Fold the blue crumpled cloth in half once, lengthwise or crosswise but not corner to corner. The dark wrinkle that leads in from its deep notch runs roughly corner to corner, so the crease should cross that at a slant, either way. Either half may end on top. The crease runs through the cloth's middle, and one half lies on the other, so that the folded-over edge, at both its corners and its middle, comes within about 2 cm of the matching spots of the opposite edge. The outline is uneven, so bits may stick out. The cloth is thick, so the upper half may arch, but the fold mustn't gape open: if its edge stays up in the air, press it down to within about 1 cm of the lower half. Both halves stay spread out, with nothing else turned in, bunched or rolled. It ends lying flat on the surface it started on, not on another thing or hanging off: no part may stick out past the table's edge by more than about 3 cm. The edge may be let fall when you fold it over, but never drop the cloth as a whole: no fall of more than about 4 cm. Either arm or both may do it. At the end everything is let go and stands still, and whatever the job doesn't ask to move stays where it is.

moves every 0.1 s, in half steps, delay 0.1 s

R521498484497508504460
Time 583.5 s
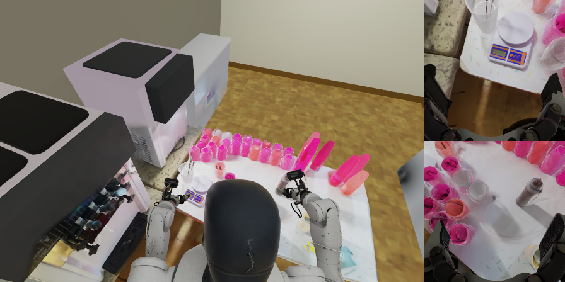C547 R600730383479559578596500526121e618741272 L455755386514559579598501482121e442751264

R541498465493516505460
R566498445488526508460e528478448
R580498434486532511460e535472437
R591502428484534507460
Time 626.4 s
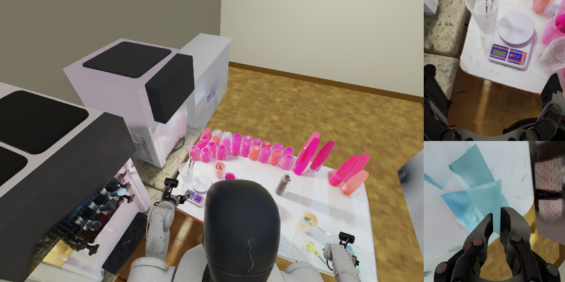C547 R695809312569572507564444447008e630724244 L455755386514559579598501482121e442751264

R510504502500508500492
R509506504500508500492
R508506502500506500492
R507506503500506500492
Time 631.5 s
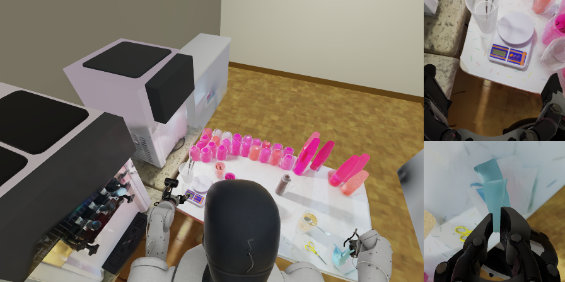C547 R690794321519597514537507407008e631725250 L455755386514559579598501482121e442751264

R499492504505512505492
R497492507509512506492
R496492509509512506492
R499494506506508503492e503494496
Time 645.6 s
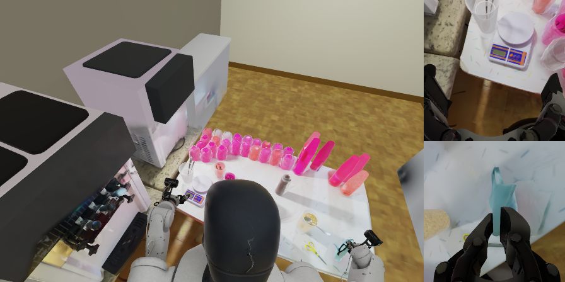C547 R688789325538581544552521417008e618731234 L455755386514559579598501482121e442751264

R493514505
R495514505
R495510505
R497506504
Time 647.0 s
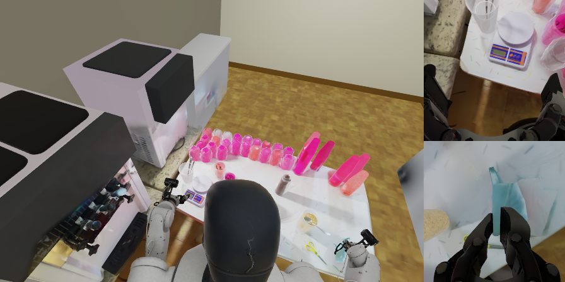C547 R686792327538582544552521417008e617733235 L455755386514559579598501482121e442751264

R477514526
R479518522
R485520515
R490520510
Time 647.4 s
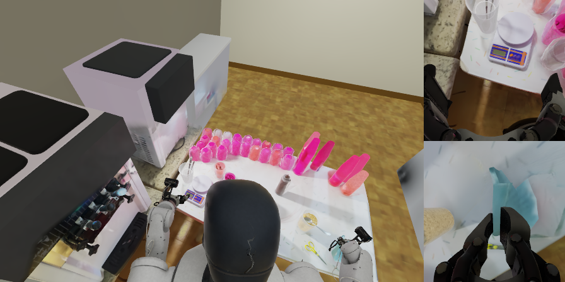C547 R682795331537582544552521417008e617734237 L455755386514559579598501482121e442751264

R495512505
R498510502
R500512500
R500516500
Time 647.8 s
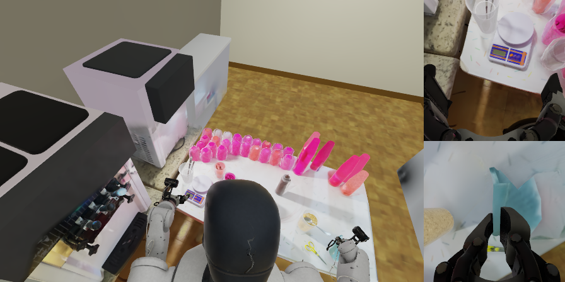C547 R681798332537582544552521417008e616735238 L455755386514559579598501482121e442751264

R500514500
R500512498
R500512498
R500508500
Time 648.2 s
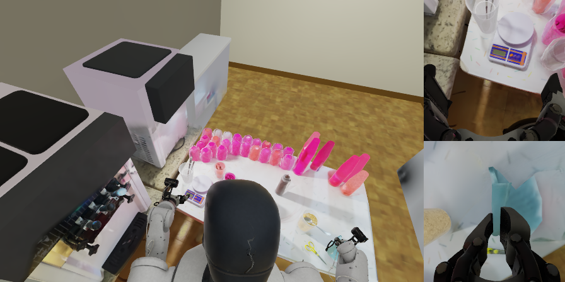C547 R681800332537582544552521417008e616736239 L455755386514559579598501482121e442751264

hold
hold
hold
hold
R507502493498500502492
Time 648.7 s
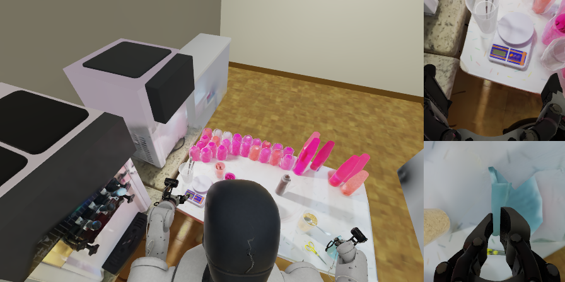C547 R681801332537582544552521417008e616736239 L455755386514559579598501482121e442751264

R513504484495502503492
R523508478495502503492
R530510473495502503492
R530518469490506508492
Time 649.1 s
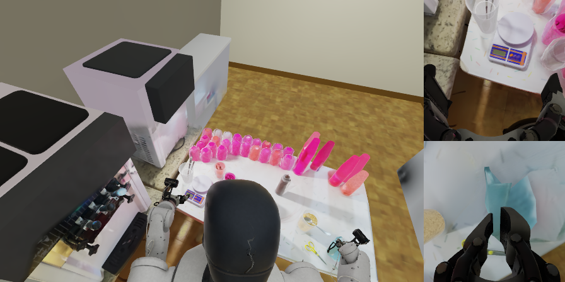C547 R684802329536584542551520416008e617735240 L455755386514559579598501482121e442751264

R528522471486506511492
R527526479485506513492
R521528486485504513492
R514516492490502508492
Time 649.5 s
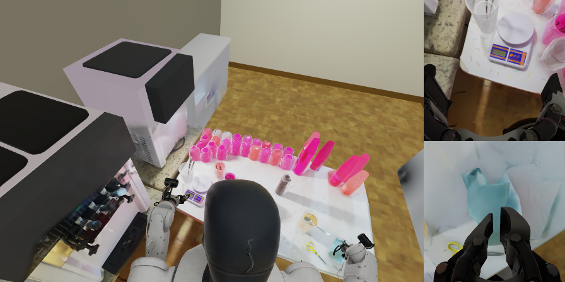C547 R688808323530590532546516412008e621733243 L455755386514559579598501482121e442751264

R511514498493502507492
R507518497490502510492
R507518497490502510492
R508510500493502507492
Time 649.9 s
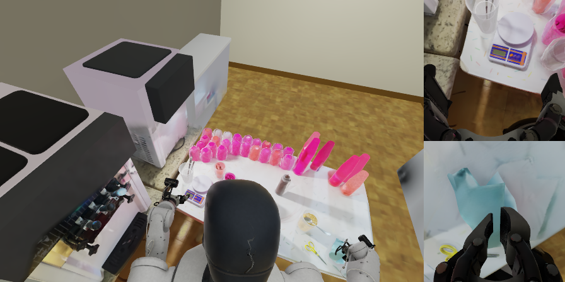C547 R690812321524594525543513411008e625732249 L455755386514559579598501482121e442751264

R504510499493502507492
R502510500492502509492
R504510501492502509492
R504508501493502507492
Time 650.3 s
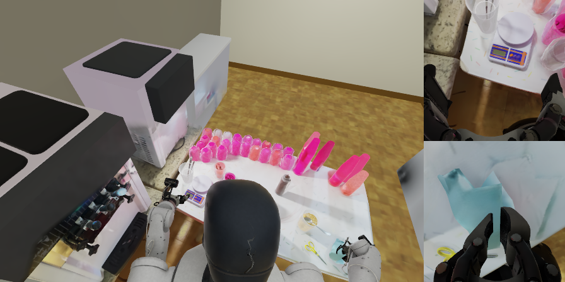C547 R690815321519596519541510409008e628731254 L455755386514559579598501482121e442751264

R504508501495502507492
R502504500
hold
hold
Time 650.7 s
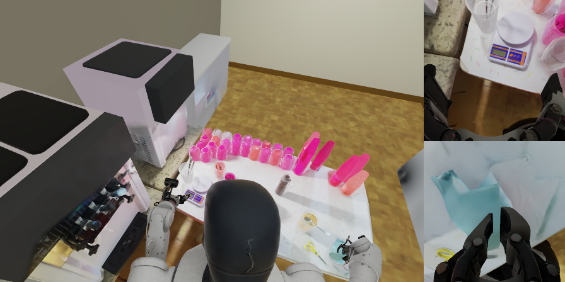C547 R691816321515598516540509409008e629730258 L455755386514559579598501482121e442751264

hold
R500498500500500500514
R500498500500500500510
R500500500500500500508
hold
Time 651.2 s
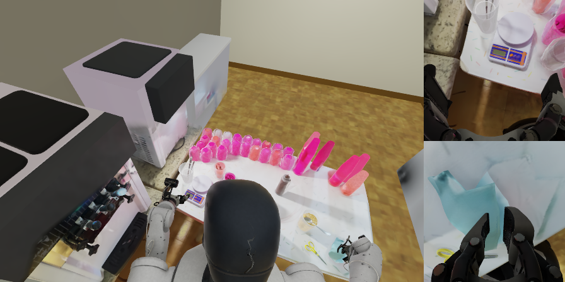C547 R691816321515598516540509409018e629730258 L455755386514559579598501482121e442751264

hold
hold
R500488500
R500476500
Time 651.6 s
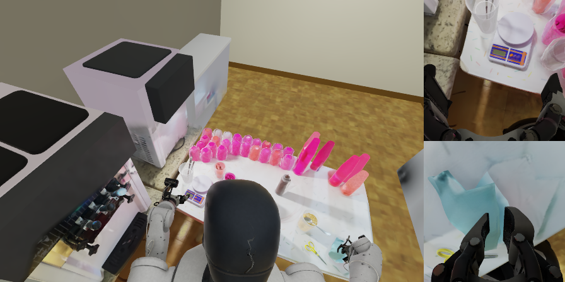C547 R691816321515598516540509409018e629730257 L455755386514559579598501482121e442751264

R502446500500500500536
R504426501500500500536
R487412493500498498540
R467412483498498498536
